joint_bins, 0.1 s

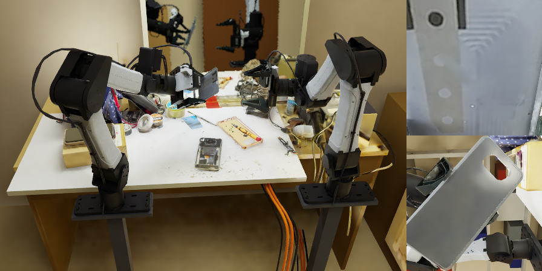R joints 10 94 32 60 -76 90, 286 -92 205, 6 100 0, -2 0 -100, 97. L joints -25 75 39 11 44 65, 282 54 211, 31 -90 -30, -71 -1 -70, 78. Camera -772 121 788, 81 -6 -58, -7 -100 0

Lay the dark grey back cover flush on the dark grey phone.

133 130 130 129 131 129 254 127 135 124 153 136 137 185
